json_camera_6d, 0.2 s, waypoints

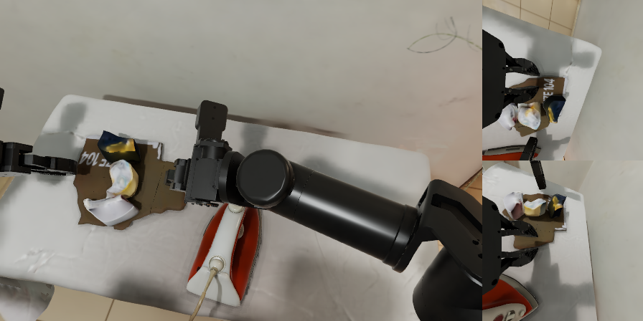R -126 45 755, -34 11 94, 93 19 31, 29. L -382 18 772, 38 14 91, 92 -8 -37, 28. Camera 711, 0 -52 -85
{"right": {"position": [-0.126, 0.045, 0.755], "rotation": [0.143, -0.976, 0.165, 0.931, 0.189, 0.313], "gripper": 0.029}, "left": {"position": [-0.382, 0.018, 0.772], "rotation": [-0.023, -0.986, 0.166, 0.924, -0.085, -0.373], "gripper": 0.028}}

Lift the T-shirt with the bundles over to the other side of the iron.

{"right": {"position": [-0.119, 0.034, 0.726], "rotation": [0.149, -0.975, 0.164, 0.931, 0.194, 0.309], "gripper": 0.035}, "left": {"position": [-0.388, 0.004, 0.743], "rotation": [-0.024, -0.987, 0.157, 0.923, -0.082, -0.376], "gripper": 0.035}}
